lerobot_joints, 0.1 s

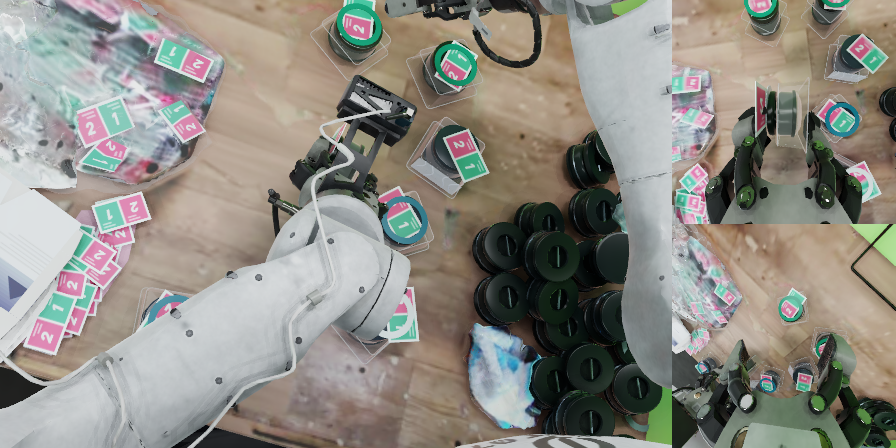R joints -37 -83 76 -56 -59 -13 77, 595 -134 160, 31 39 -87, 40 -88 -25, 102. L joints 61 -79 -28 -90 68 33 -47, 419 -47 92, 62 -29 -73, -45 -89 -2, 46. Camera 148 201 861, 25 -28 -92, -8 -96 27
{"right_j1.pos": -36.8, "right_j2.pos": -83.0, "right_j3.pos": 75.6, "right_j4.pos": -55.9, "right_j5.pos": -59.5, "right_j6.pos": -12.6, "right_j7.pos": 77.0, "right_grip.pos": 84, "left_j1.pos": 61.1, "left_j2.pos": -79.3, "left_j3.pos": -28.2, "left_j4.pos": -90.1, "left_j5.pos": 67.8, "left_j6.pos": 32.5, "left_j7.pos": -47.3, "left_grip.pos": 39}

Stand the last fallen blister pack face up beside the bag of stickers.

{"right_j1.pos": -45.9, "right_j2.pos": -81.7, "right_j3.pos": 76.8, "right_j4.pos": -70.4, "right_j5.pos": -56.4, "right_j6.pos": -2.2, "right_j7.pos": 77.6, "right_grip.pos": 85, "left_j1.pos": 59.6, "left_j2.pos": -72.9, "left_j3.pos": -25.9, "left_j4.pos": -96.2, "left_j5.pos": 69.3, "left_j6.pos": 26.6, "left_j7.pos": -47.2, "left_grip.pos": 1}
